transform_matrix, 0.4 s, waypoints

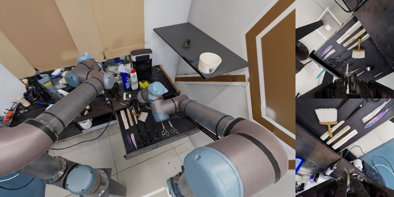R 419 114 226, 26 59 -77, -92 40 0, 7. L 444 173 269, -20 -46 -86, 92 -40 0, 22. Camera -88 -5 921, 62 -2 -78, -3 -100 0
right matrix: -0.310 -0.915 0.258 0.419 -0.700 0.403 0.589 0.114 -0.643 0.002 -0.766 0.226; gripper: 0.007
left matrix: 0.343 0.917 -0.204 0.444 0.793 -0.399 -0.460 0.173 -0.503 -0.004 -0.864 0.269; gripper: 0.022

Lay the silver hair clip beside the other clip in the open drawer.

right matrix: -0.486 -0.773 0.407 0.504 -0.591 0.634 0.499 0.013 -0.644 0.002 -0.765 0.150; gripper: 0.000
left matrix: 0.343 0.917 -0.203 0.445 0.793 -0.399 -0.460 0.175 -0.503 -0.003 -0.864 0.272
